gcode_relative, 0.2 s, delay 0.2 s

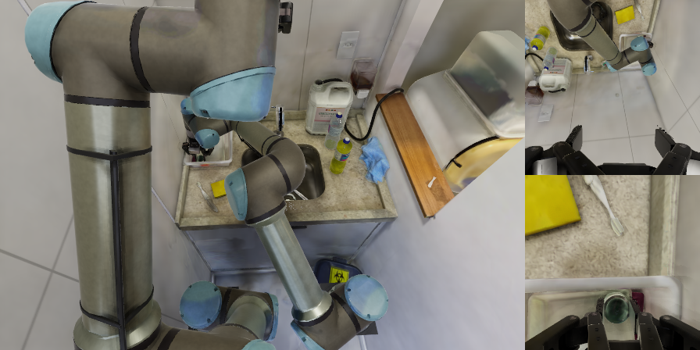R 642 320 59, 0 10 -99, 0 99 10, 33. L 367 68 789, 71 6 -71, 2 100 10, 88. Camera -123 48 1062, 55 -1 -84, -4 -100 -2

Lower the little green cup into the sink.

T1 G91 G1 X-0.1 Y0.0 Z11.2 A0.0 B0.0 C0.0 S0.2
